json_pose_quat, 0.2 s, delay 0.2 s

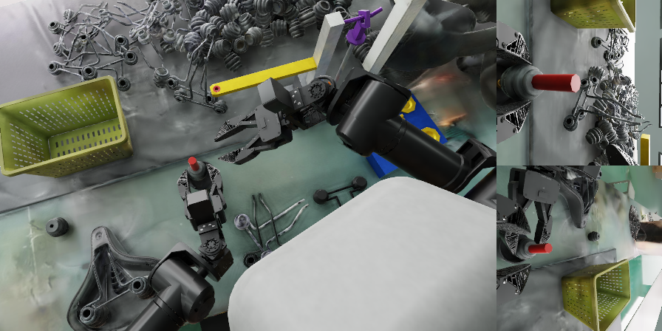R 409 43 196, 7 84 -54, 100 -9 -2, 40. L 414 113 76, 91 -1 -42, -1 -100 0, 49. Camera 152 58 894, 27 -9 -96, -30 -95 0
{"right": {"position": [0.409, 0.043, 0.196], "rotation": [0.330, -0.651, -0.587, -0.350], "gripper": 0.040}, "left": {"position": [0.414, 0.113, 0.076], "rotation": [0.004, 0.843, -0.006, 0.538], "gripper": 0.049}}

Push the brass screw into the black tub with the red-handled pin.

{"right": {"position": [0.398, 0.001, 0.208], "rotation": [0.334, -0.689, -0.532, -0.360]}, "left": {"position": [0.411, 0.140, 0.118], "rotation": [-0.004, 0.879, 0.001, 0.476], "gripper": 0.007}}
